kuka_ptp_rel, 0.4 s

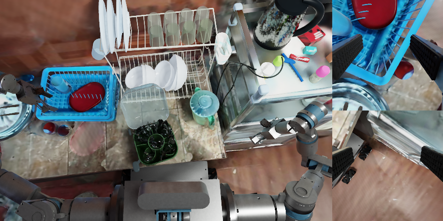R joints 142 -46 -95 -118 72 142 1, 328 -418 191, 21 1 -98, 60 -79 12, 92. L joints -3 27 -9 -79 -97 92 47, 486 557 214, 12 -19 -97, -90 -43 -3, 68. Camera 32 12 1321, 34 0 -94, -2 -100 -1

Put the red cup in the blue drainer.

L: PTP_REL {A1 0.49, A2 -1.18, A3 -1.58, A4 -0.32, A5 -0.85, A6 0.95, A7 -1.33}
L: GRIP(69.8)
